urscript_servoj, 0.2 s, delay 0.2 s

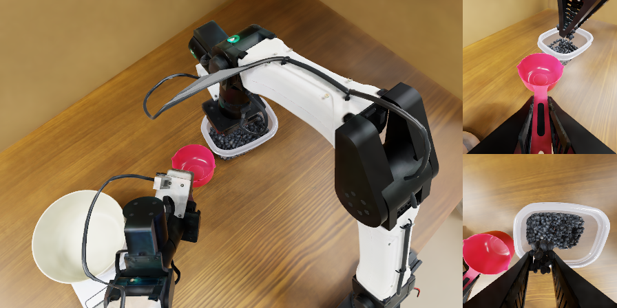R joints -5 116 96 -63 0 6, 414 -287 110, 12 -1 -99, -19 -98 -1, 21. L joints -42 117 63 18 10 7, 374 -128 84, 48 -67 -56, -81 -58 0, 19. Camera 145 -44 745, 32 -29 -90, -68 -74 0
servoj([-0.0870, 2.0206, 1.6733, -1.1037, 0.0022, 0.1032]) # right
rq_move(196) # right
servoj([-0.7299, 2.0365, 1.1076, 0.3128, 0.1781, 0.1234]) # left
rq_move(203) # left

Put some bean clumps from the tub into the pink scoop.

servoj([-0.0836, 2.0119, 1.6745, -1.0999, 0.0008, 0.1070]) # right
rq_move(204) # right
rq_move(255) # left
